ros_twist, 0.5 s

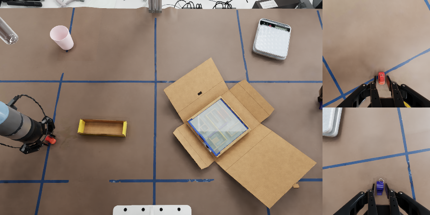R 504 -691 27, -1 0 -100, -17 -99 0, 36. L 350 390 20, 0 0 -100, 87 -49 0, 35. Camera 189 -20 792, 35 -1 -94, -1 -100 1

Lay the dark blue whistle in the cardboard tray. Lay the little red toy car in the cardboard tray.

right_twist: {linear: {x: 0.001, y: 0.001, z: -0.001}, angular: {x: 0.00, y: 0.00, z: 0.00}}
right_gripper: {position: 0.000}
left_twist: {linear: {x: 0.000, y: 0.000, z: 0.000}, angular: {x: 0.00, y: 0.00, z: 0.00}}
left_gripper: {position: 0.000}
